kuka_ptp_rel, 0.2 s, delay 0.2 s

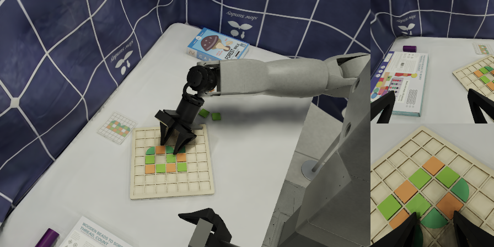R joints -7 -10 29 91 22 -34 58, 498 81 23, 14 70 -70, 95 -28 -9, 45. L joints -45 3 19 -135 11 23 11, 353 336 177, 93 0 -36, 1 -100 1, 89. Camera 274 453 757, 24 -52 -82, -90 -43 0

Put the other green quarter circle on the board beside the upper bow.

R: PTP_REL {A1 2.03, A2 -1.90, A3 -2.28, A4 3.36, A5 -1.84, A6 1.89, A7 0.88}
R: GRIP(45.9)
